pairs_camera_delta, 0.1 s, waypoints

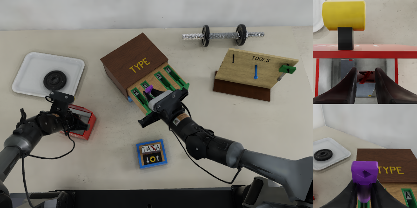R -20 -32 691, -59 -58 56, 79 -57 24, 16. L -287 49 817, 11 -5 99, 96 26 -9, 22. Camera 865, 1 -38 -92

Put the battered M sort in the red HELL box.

R: position x=-1 y=+1 z=+0 rotation rx=-0.1 ry=+0.0 rz=+0.1 grip=-16 | L: position x=+0 y=+13 z=+23 rotation rx=-0.9 ry=+0.1 rz=-0.3 grip=-10
